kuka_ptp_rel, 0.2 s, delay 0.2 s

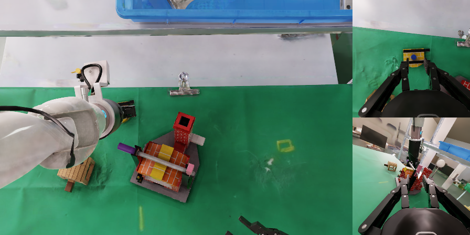R joints 16 -45 -45 55 8 -78 -99, 289 -103 165, 63 78 1, 70 -57 42, 34. L joints -125 77 135 -76 104 39 -176, 556 160 48, 40 0 -91, 14 -99 7, 37. Camera 249 10 891, 33 1 -94, 2 -100 0

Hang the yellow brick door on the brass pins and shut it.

R: GRIP(34.3)
L: PTP_REL {A1 0.95, A2 0.16, A3 -0.07, A4 1.48, A5 -0.16, A6 -0.46, A7 0.83}
L: GRIP(37.3)
